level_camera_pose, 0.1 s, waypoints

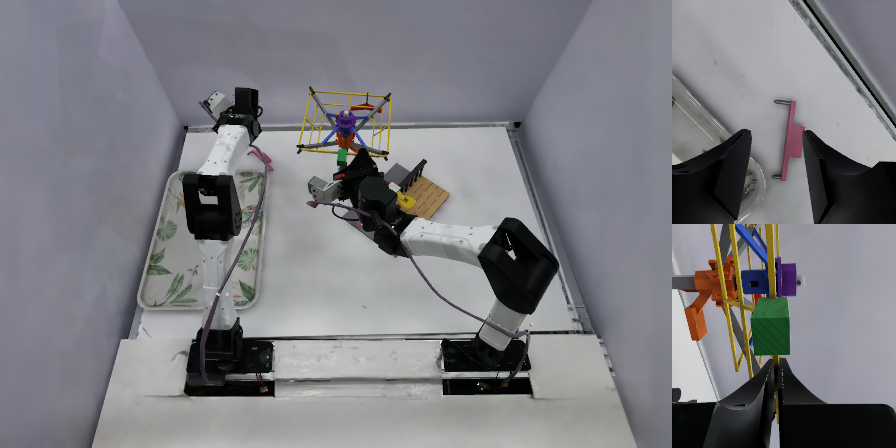R 58 689 587, -31 4 95, 0 -100 4, 4. L -282 841 778, -47 65 60, 63 -24 74, 43. Camera 959, 0 87 50, 100 0 0
R514672397469504595500400504004 L430710444453565560563476574043

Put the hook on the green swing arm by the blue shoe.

R515675397465502594498400502000 L437720445453568556571491570044
